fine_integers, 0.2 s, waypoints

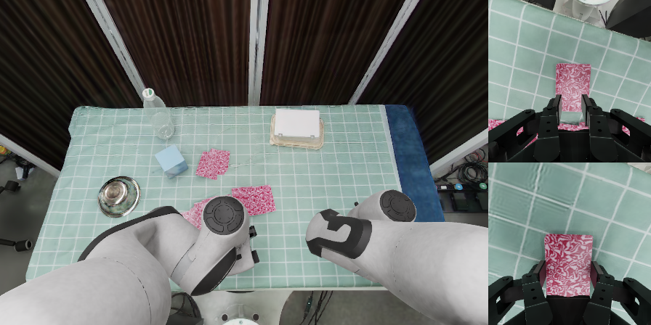R 392 -259 19, 0 0 -100, -42 91 0, 53. L 324 60 78, 0 0 -100, -42 91 0, 25. Camera 214 13 892, 39 5 -92, 12 -99 0
39233,-25874,1888,-6697,30671,41,5286,32371,5981,7774,6734,-30681,-18,2530

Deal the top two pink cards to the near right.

39245,-25861,1910,-6696,30660,65,6780,32370,5986,7288,6715,-30680,-29,2533
